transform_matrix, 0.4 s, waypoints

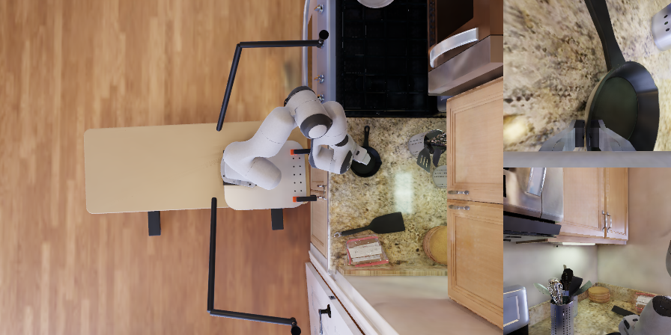R 483 68 29, 39 -18 -90, 78 -45 43, 6. Camera -6 -58 1995, 0 3 -100, 100 1 0
matrix: 0.486 0.781 0.393 0.483 0.873 -0.454 -0.179 0.068 0.039 0.430 -0.902 0.029; gripper: 0.006

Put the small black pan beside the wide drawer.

matrix: 0.449 0.796 0.405 0.491 0.893 -0.402 -0.201 0.068 0.002 0.452 -0.892 0.019; gripper: 0.000
